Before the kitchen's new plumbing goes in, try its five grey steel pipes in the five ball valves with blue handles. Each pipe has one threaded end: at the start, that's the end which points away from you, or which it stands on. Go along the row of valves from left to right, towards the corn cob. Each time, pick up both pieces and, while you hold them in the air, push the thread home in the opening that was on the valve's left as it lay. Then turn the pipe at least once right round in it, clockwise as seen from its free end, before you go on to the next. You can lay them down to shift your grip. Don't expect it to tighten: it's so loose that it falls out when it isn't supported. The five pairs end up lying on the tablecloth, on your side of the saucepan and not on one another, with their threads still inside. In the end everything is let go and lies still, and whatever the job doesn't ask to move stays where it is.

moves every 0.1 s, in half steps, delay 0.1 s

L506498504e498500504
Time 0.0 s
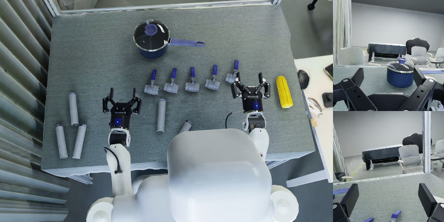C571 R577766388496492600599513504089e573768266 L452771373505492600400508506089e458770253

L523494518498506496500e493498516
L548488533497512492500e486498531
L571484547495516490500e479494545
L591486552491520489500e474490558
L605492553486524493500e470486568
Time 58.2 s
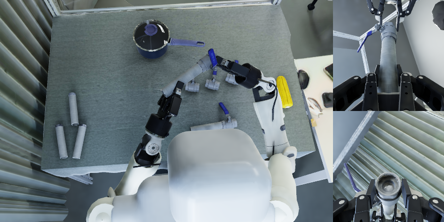C571 R531706367414452518468578554043e593752294 L507708347543457579533426441033e451769258

R506532492477500486490 L509528489526494528490
R507532490477498486490 L509528487526494528490
R507534488477498488490 L511528487526494530490
R509532487477498490490 L511526485526494530490
R511534485477496490490 L513526483524494530490
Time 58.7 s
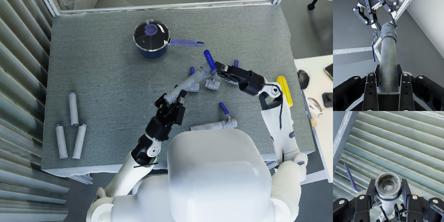C571 R533715364409467526477591535043e601751288 L509715343551450570554454429033e442767257

R511534485477496490490 L513526481524494530490
R509536483477494490490 L513526479524494532490
R509536481477494490490 L513526479524496532490
R511536481477494490490 L516526477522496531490
R511536479476494492490 L516526477522496533490
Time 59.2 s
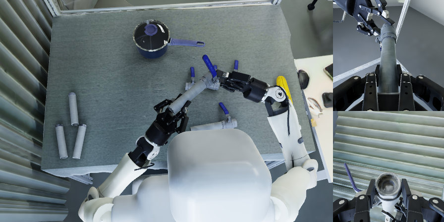C571 R535725360406481528484598513043e607750283 L514722337562452563566488426033e435765257

R511536479476492492490 L516526475522496533490
R510536477476492492490 L516524475522498533490
R510536477478492493490 L516524475520498533490
R510538477478490493490e527480490 L516524473522498533490
R510538475478490493490e527480492 L516526473522500533490
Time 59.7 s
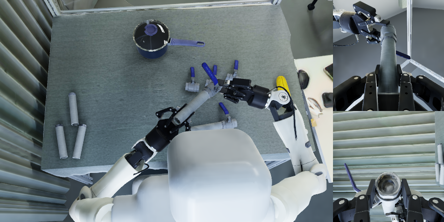C571 R537734355403493524490599492043e612747279 L518729330573461556566524429033e428762258

R510538477477490490490 L516528475520502533490
R510536475479492491490 L514526475520502533490
R510536475478492493490 L514526475520504533490
R508536474478492493490 L512528477520506533490
R508536476480492493490 L511528479520506533490
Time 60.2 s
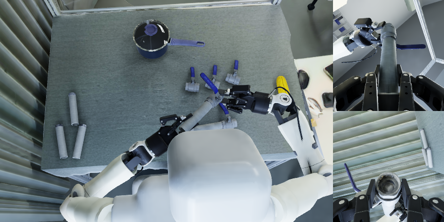C571 R540745349402506517501596472043e617743277 L522737324585476548552555435033e422759259

R506536476482492493490 L509528479520506533490
R506536476480492493490 L507528478522508533490
R504534476480494493490 L505530480522510533490
R503534478483494491490 L503530482522510531490e483484515
R501532480485496491490 L499530484522512529490e483484515
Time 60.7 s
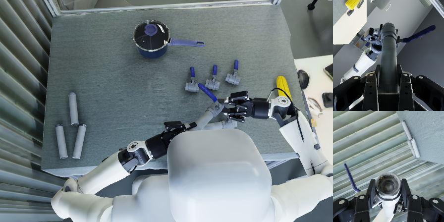C571 R541755343402516510510589457043e619742276 L523746318592495538527579445033e416754264

R501532480485496491490 L499530486522512529490
R499532480487498491490 L497530488524514530490
R499532482487498491490 L495530490524514528490
R497530482489500491490 L493530492524516526490
R495530484489502491490 L490528493526516526490
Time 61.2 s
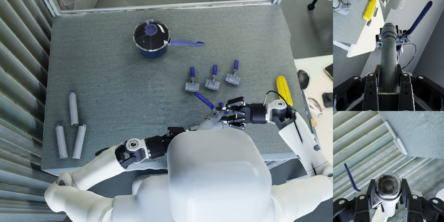C571 R541764339404526507519582446043e620741275 L522755315596513526498592462033e412749269

R495530484489502491490 L488530493526518526490
R493530484491502491490e506494498 L486528495527518524490
R491528485491504491490e504496496 L484528497527518522490
R493526486491504489490 L484528499529520520490
R491526487491506491490 L482528501529520518490
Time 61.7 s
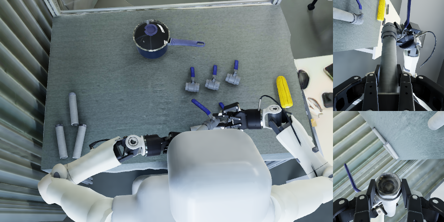C571 R539772335407536507524575438043e620741274 L518764313595529515472595488033e408743274

R489526487493506492490 L480528501529520518490
R489526487493508492490 L480528501529520518490
R489526487493508492490 L480528503529520516490
R487526489493510492490 L478526505531522514490
R487524489493510492490 L476526504531522514490
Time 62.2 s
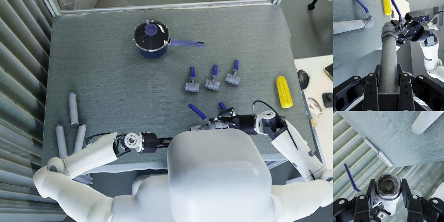C571 R537780333412545512526568432043e619743272 L512773313591542506458589520033e406739278

R487524489493510490490e502500498 L478526505531522512490
R487524489493512490490e504496500 L478526507531520510490
R487522489495510490490 L478526505532522508490
R485522489493510492490 L478526505532522508490
R483524489493512492490 L478526507532520508490
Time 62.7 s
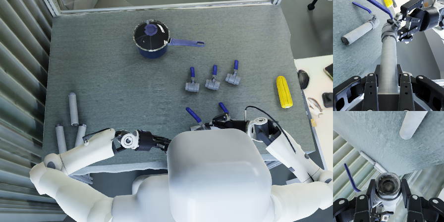C571 R533786330418555517525561425043e618745270 L506782315586550502456573552033e405735280

R483522491495514492490 L478526507534522508490
R483522489493514492490e498502500 L478526507534522506490
R483522489493514492490e500498506 L480524507532520504490
R485520491495512492490 L482524507532520502490
R482520493495514492490 L480524507534520502490
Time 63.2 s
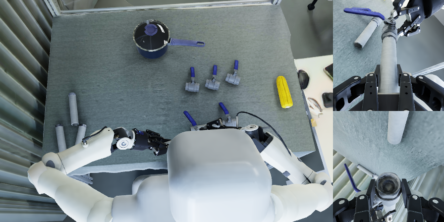C571 R529793328426563524520555419043e615748269 L499789318583556502465550579033e404734280

R483522489492514494490 L480524505534520502490
R483520489492512494490e490508501 L482524505532520502490
R485522489492512494490e492506505 L482526503532518500490
R484520493495512492490 L484526505534516498490
R483520491494514494490 L484526503534516500490
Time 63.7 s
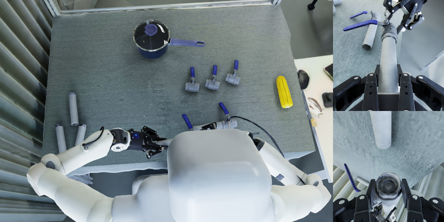C571 R526799326435570529513548413043e611752268 L494796320582556507479519596033e404735279

R481518489494514496490 L484526503534516500490
R485520489492512495490e484512501 L486526503534514498490
R485520491492510495490e486508505 L488526503534514498490
R488520495494508496490 L490526503534512498490e500502496
R488520497496510498490 L490524501536510498490e500504496
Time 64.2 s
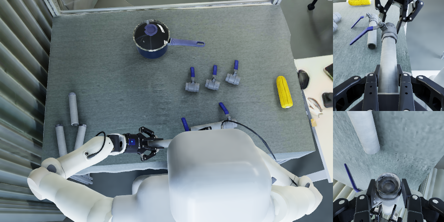C571 R523804323442575531507542410043e606756266 L491803322584553514492486599033e404737276

R490522497498508498490 L492524501538508500490
R490522497498506498490 L494526500536506498490
R494522500 L496526498536504498490
R496522502 L498524500536502498490
R498522500 L500524498522500499490
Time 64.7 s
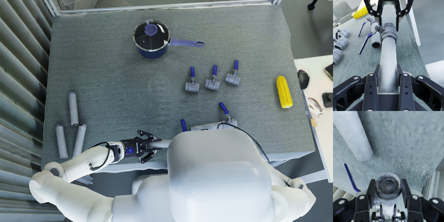C571 R521810323445577533503541409043e603758265 L489808324585545528497451587033e405740273

R498520500 L502522496510500501490
R498518500 L502518496
R498512500 L502512496502500498490
R498510502 L502512498
R498512502 L502514498
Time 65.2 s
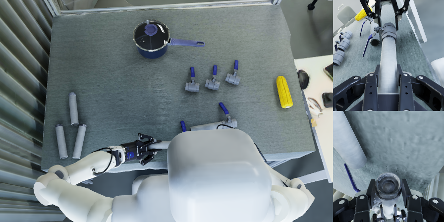C571 R521814323445577533503541409043e602759265 L489812324585543530497447585033e407743272

R498512502 L502512498
R498508502 L502508498
R498506502 L502506498
L502504498
hold
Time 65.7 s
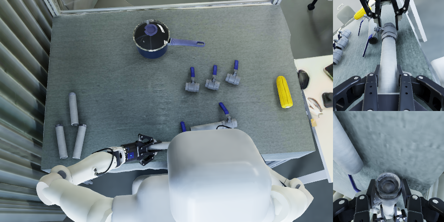C571 R521816323445577533503541409043e601759265 L489815324585543530497447585033e408744272

hold
hold
R500500500 L502500498500502500509
L504500500
L506500500500500500514
L506498500500500500505
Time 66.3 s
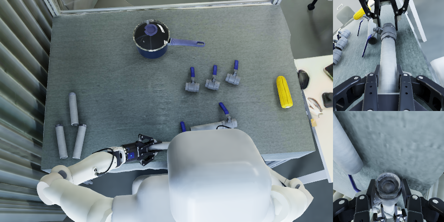C571 R521816323445577533503541409043e601759265 L490815323585543530497447585037e408744272

R502500500500502500514 L504500500500500500510
R502500500500502500510 L502502500500500502506
R512484495500500498509 L501478488500500502505
R523470485 L498456474
R529464484 L492450471496492502500
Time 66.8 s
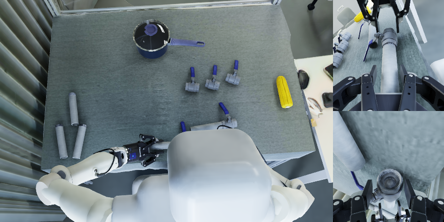C571 R522812322444576533502541409052e603758264 L491810321585543530497446584047e406743271

R529466482 L490456475490486503500
R531468492498504496500 L477464482486478505508
R532468500498506494500 L463470488482470505508
R527474520499506492500 L446478491482466505505
R524482536497506492500 L436484492482468505500
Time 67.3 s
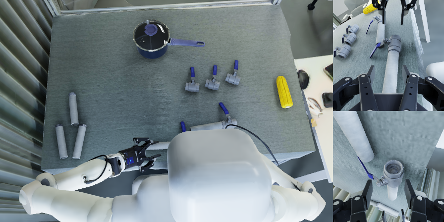C571 R529804321448579534501540408052e608755263 L484800317576550542479457588054e398735264

R517486549498506494500 L430490496484470505500
R515494553499504492500 L428492497486472503500
R513498553498504494500 L426496497488474503500
R513496555500504494500e497490546 L426498499490476503500
R513500553500504494500e497488548 L426502501490476501500
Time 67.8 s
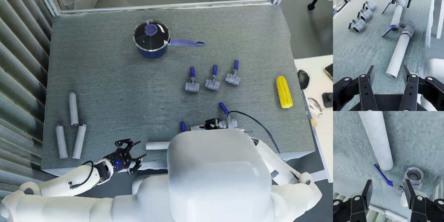C571 R531801334452581534499538407052e606754272 L467798317563557553458467585054e391725256

R513500555500504494500 L426502501492476501500
R511502553498504494500 L426504501492476501500
R507502553498504494500 L426504501492478501500
R507504555498504496500 L426506503492478501500
R507504553498504496500e491484546 L426506503492478501500
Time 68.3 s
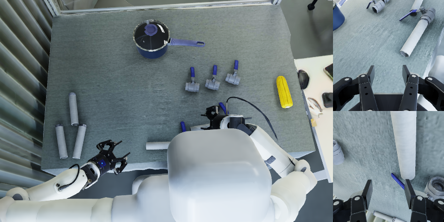C571 R533801347457583534497537407052e603753282 L449799318551561561441474576054e388718252

R507504553500504494500e493482548 L426506503494478500500
R509504555500504494500 L426506503494478500500
R505504554498504494500 L426508503494476502500
R501506552498504494500 L426508503494476502500
R501506550500504496500 L428510503494476500500
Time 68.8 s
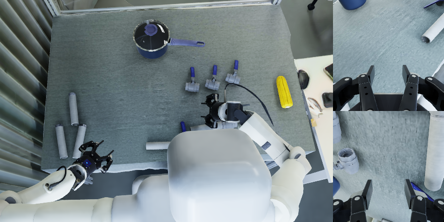C571 R534802360461585535495536407052e599749293 L431800319538564567426478563054e386712249

R503508550500504496500e483478543 L426510503496476498500
R503508550498504494500e481474547 L426510503496474498500
R503504554499504492500 L428512503496474500500
R499506552498504494500 L430512504496472498500
R499508548498504494500 L434512504498470498500
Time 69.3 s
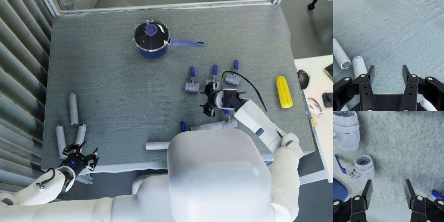C571 R533804373465587536493536407052e593746302 L413803320524565572412483544054e386710248

R502506530 L456508501498480500500
R500504526500504496500 L468508500498482498500
R502508528500504494500e484480527 L466508502500478496500
R500506528498504494500e482478529 L468510502500478496500
R505502522 L478508501498486498500
